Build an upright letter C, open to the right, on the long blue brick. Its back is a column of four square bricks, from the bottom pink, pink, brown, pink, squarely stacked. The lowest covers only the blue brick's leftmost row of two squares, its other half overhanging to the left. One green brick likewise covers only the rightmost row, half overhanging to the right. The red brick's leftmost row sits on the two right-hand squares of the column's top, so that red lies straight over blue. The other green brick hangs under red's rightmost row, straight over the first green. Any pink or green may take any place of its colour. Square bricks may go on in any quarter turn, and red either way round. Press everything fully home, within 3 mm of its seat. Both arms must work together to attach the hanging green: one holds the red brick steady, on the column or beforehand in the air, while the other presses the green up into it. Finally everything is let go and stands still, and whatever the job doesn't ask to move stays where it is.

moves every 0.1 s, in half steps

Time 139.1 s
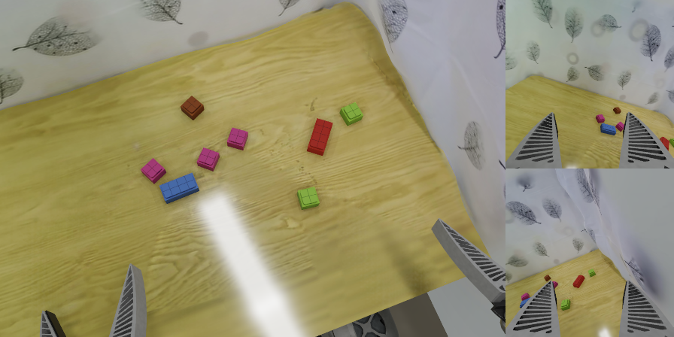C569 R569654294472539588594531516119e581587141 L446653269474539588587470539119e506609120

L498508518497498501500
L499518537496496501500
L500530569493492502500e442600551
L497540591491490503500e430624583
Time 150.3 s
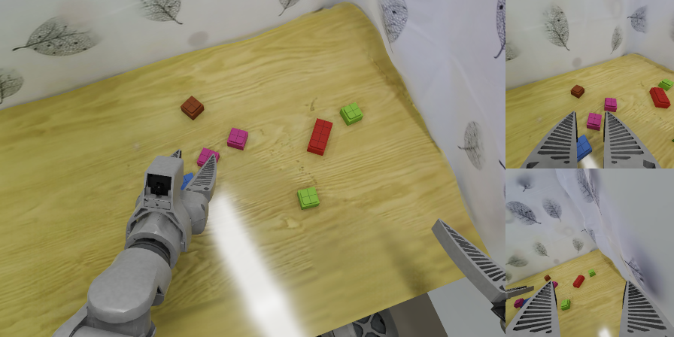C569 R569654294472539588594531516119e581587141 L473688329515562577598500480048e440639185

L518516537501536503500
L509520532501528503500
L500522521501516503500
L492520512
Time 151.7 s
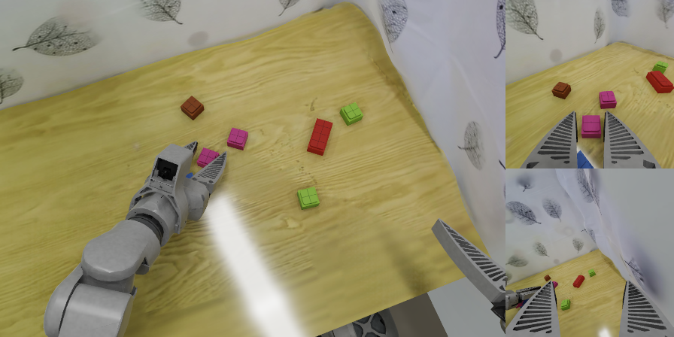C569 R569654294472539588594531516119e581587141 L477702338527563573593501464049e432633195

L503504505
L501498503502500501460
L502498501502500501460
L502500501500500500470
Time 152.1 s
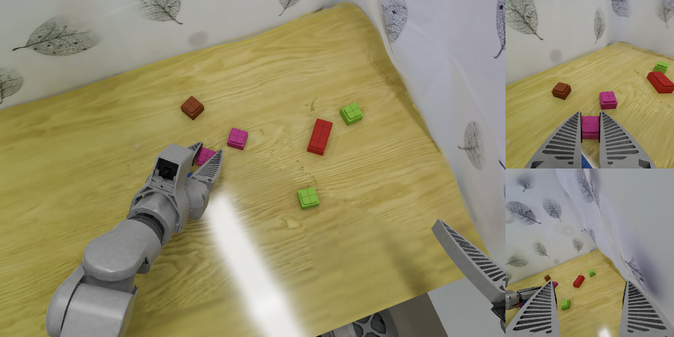C569 R569654294472539588594531516119e581587141 L477702338527562574593502464031e433633196

L502500501500500500470
L502500501500500500470
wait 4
L499478497
L499456497
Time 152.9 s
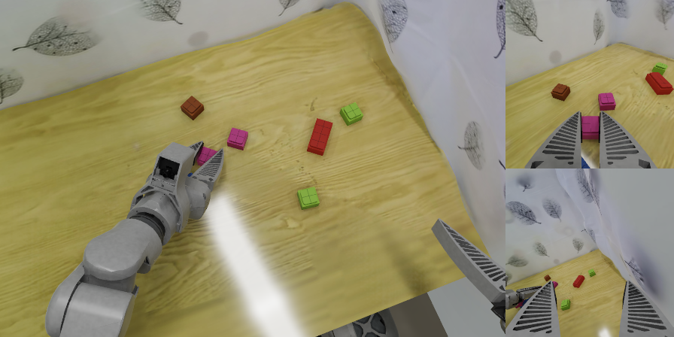C569 R569654294472539588594531516119e581587141 L477699338527562573593501464031e433634195

L490438493500494500490
L485434487500488500490
L477448474500474500490
L469462465501462498490
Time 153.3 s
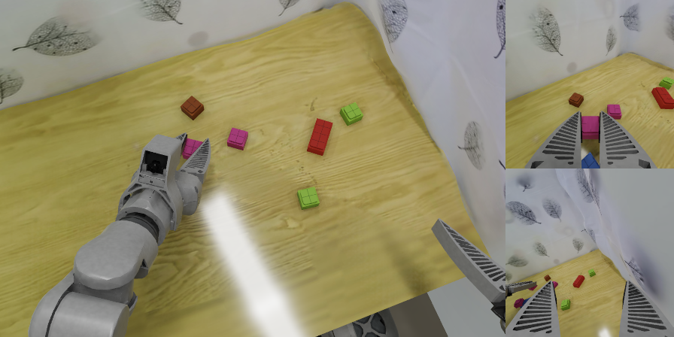C569 R569654294472539588594531516119e581587141 L471687336515562577598503478031e436636191

L468478454499456497490
L468484454499452496490
L466484456499450496490
L461484457499450496490
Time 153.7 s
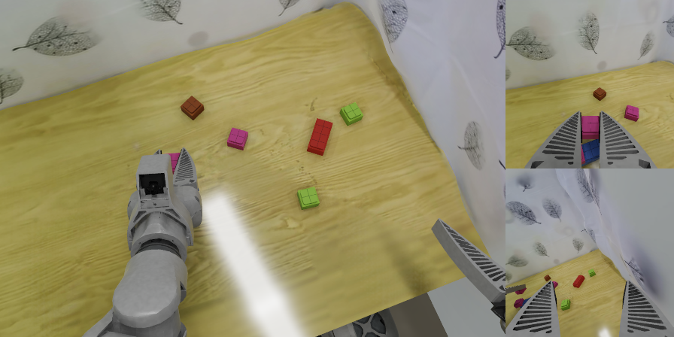C569 R569654294472539588594531516119e581587141 L462683327488562578599503513031e455646184

L464492460501456496490
L465502464501458496490
L479522475501470498490
L488536484501480498490e526502485
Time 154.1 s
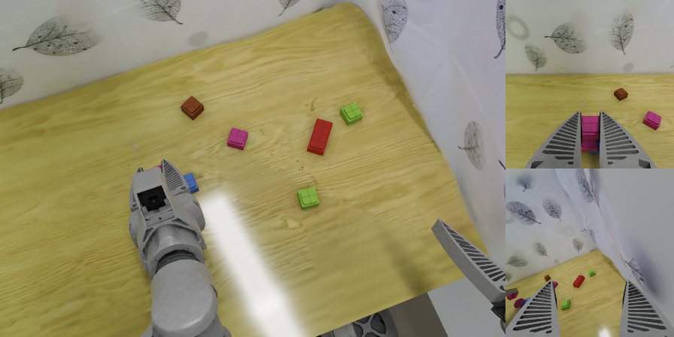C569 R569654294472539588594531516119e581587141 L455684321469561573593502537031e470650181

L493542489499490497490e500500485
L497536495
L499520497
L501510498
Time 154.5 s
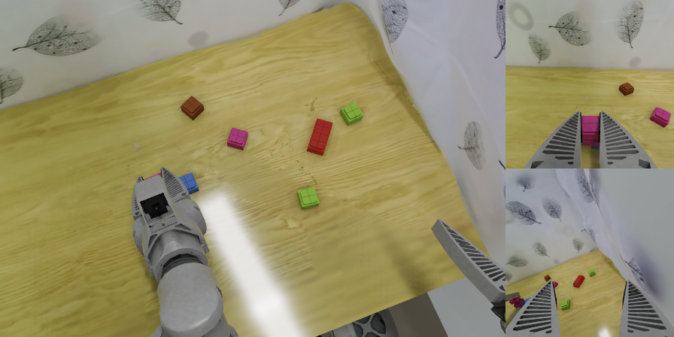C569 R569654294472539588594531516119e581587141 L454689320468562572592502540031e470650179

hold
hold
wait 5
L502504501
L501506503
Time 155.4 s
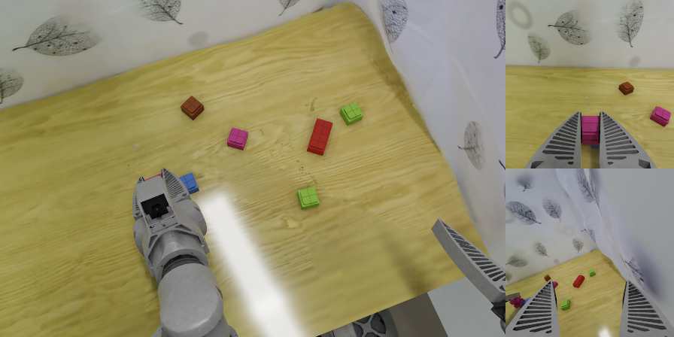C569 R569654294472539588594531516119e581587141 L455690320468562572592501540031e470650179

L502504501
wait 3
L497500501
hold
L498502499
L498504499
L498506499
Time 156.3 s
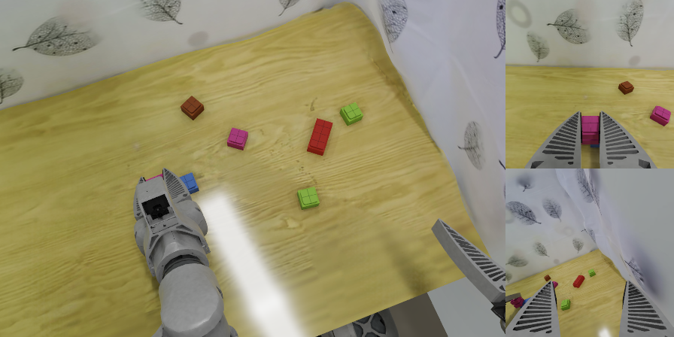C569 R569654294472539588594531516119e581587141 L455691321468562572592501540031e470650179

L498508499
L501508498
L501510498
L501508496
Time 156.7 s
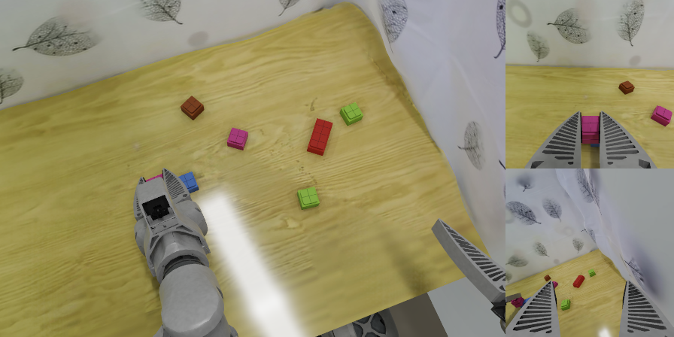C569 R569654294472539588594531516119e581587141 L455692321468562572592501540031e469650178

L501508496
L501506496
L501506498
L501506498
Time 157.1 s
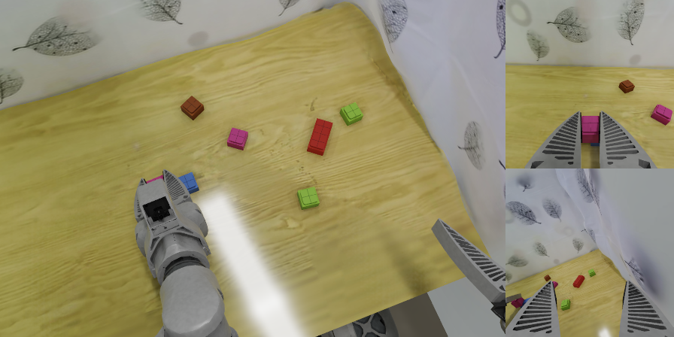C569 R569654294472539588594531516119e581587141 L455692320468562572592501540031e469650178

L501504498
L501504498
L501504498
L501504498
L501504498
L501504498
L501504498
L500500500
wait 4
L500500500500500500519
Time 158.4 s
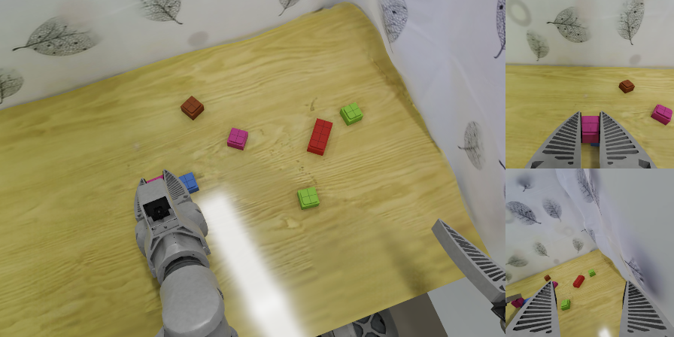C569 R569654294472539588594531516119e581587141 L455692320468562572592501540031e469650178

L500500500500500500519
L500500500500500500518
hold
hold
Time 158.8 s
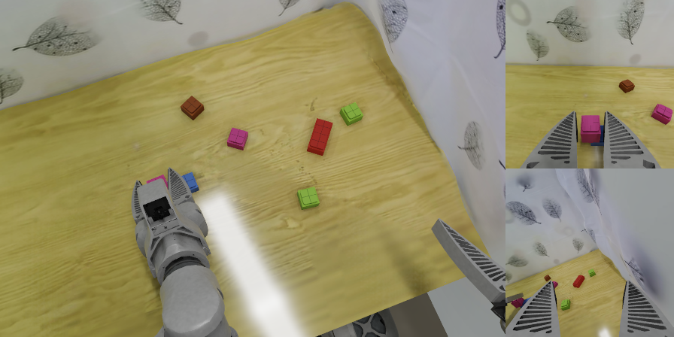C569 R569654294472539588594531516119e581587141 L455693320468562572592501540048e470650178

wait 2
L502480492
L506462487
L509446486
L509442486501502498500
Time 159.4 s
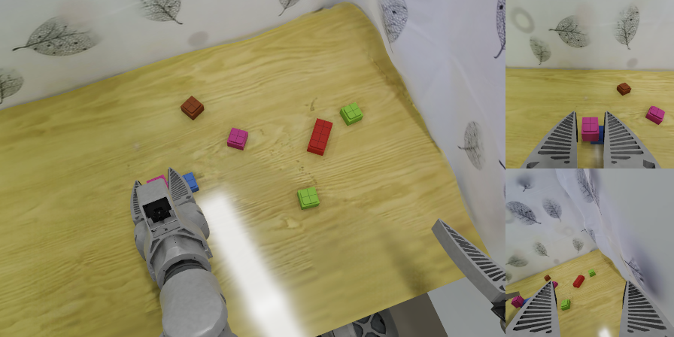C569 R569654294472539588594531516119e581587141 L456686318468562572592502539048e470650178

L510458503501514498500
L510476522502522501500
L509492545501532503500
L509502557501538503500
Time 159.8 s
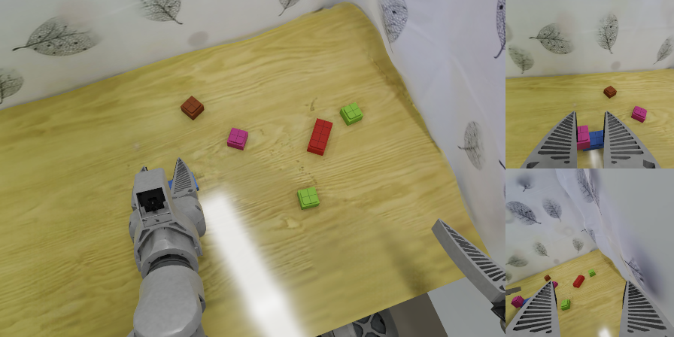C569 R569654294472539588594531516119e581587141 L460683323483562577598500521048e460647181

L503512566499544502500
L502514574501548503500e357436550
L497512579501550504500e360420561
L492514579503550505500
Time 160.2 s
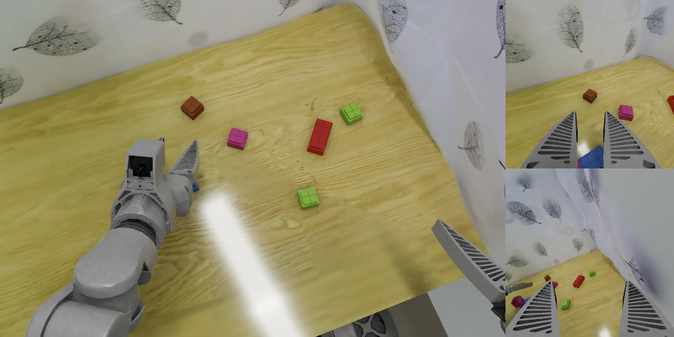C569 R569654294472539588594531516119e581587141 L465688336512563577599499485048e436636192

L489510582503548505500
L486508586503548505500
L486500586503544503500
L482492585505540504500
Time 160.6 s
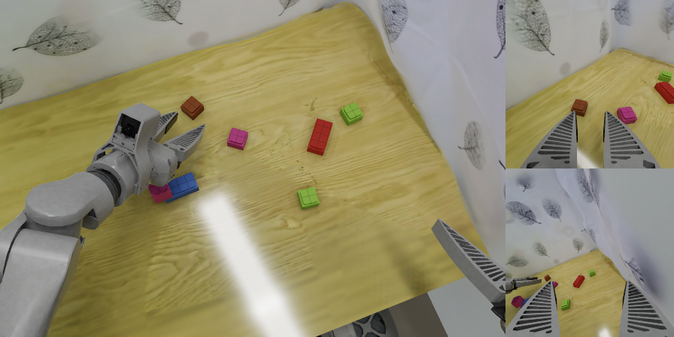C569 R569654294472539588594531516119e581587141 L467694350537564568588500452048e425621210

L488490574506534502500
L492486567506530500500
L500488552504522499500
L503486545504516501500
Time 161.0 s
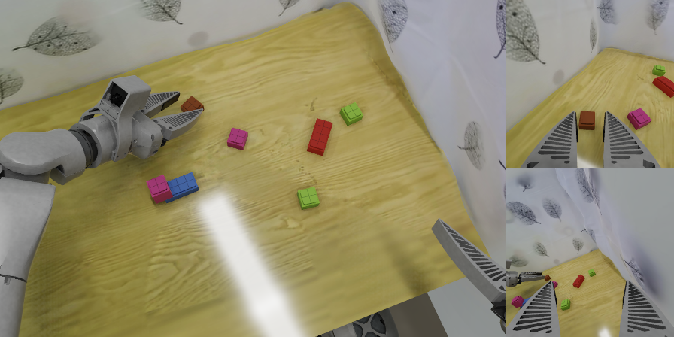C569 R569654294472539588594531516119e581587141 L466695359549563560577500436048e426613227

L504488526504510501500
L503486516
L503492505
L503496503
